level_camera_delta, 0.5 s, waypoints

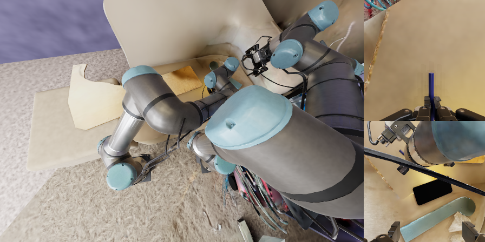R 412 468 487, -10 95 29, -44 -31 85, 88. L 289 714 443, 0 100 -1, -97 0 24, 7. Camera 752, 6 95 30, 100 -6 0

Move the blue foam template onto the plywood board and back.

R565589582483571532500 L378456544461462500493
